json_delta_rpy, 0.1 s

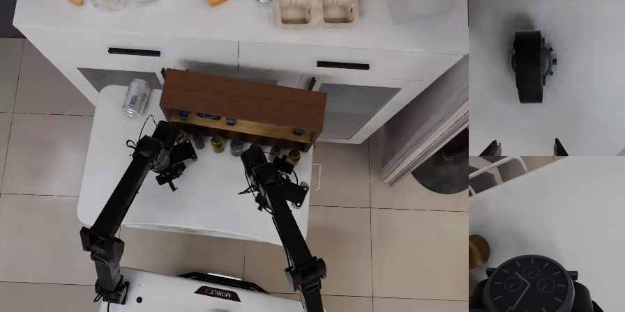R 393 -123 97, 16 -31 -94, -93 27 -25, 70. L 378 218 108, 1 1 -100, -80 -59 -1, 35. Camera 171 -27 1394, 21 4 -98, 18 -98 0

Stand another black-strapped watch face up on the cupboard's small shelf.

{"right": {"position": {"x": 2.6, "y": 1.2, "z": 4.9}, "rotation": {"roll": -2.3, "pitch": -0.9, "yaw": 3.1}, "grip": 0.33}, "left": {"grip": 0.42}}
